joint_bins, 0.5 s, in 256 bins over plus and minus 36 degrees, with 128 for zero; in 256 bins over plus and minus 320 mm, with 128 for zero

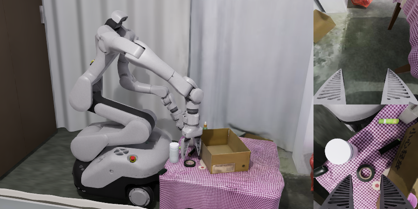R joints 51 -51 -140 -76 3 22 49, 505 -366 60, 0 0 -100, 74 68 0, 80. L joints 67 1 1 -102 1 55 0, 433 230 -143, 50 1 -86, -2 -100 -2, 119. Base. Camera 680 -1846 878, -22 91 -34, 97 23 0

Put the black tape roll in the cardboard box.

125 130 128 130 128 126 126 174 128 128 128 128 128 128 128 252 128 128 128
